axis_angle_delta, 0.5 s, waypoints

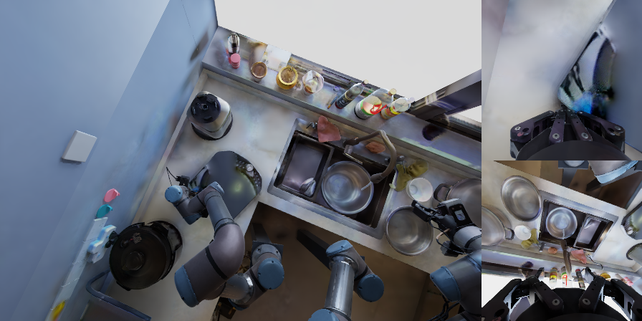R 381 -278 514, 48 2 -88, 0 100 2, 87. L 282 686 23, 0 0 -100, -5 -100 0, 0. Camera 349 385 1358, 12 2 -99, 13 -99 -1

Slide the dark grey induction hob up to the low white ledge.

right gripper: 8.8
left position: 3.1 0.3 0.8; rotation: 0.01 -0.10 -0.99 2.8; gripper: 0.0
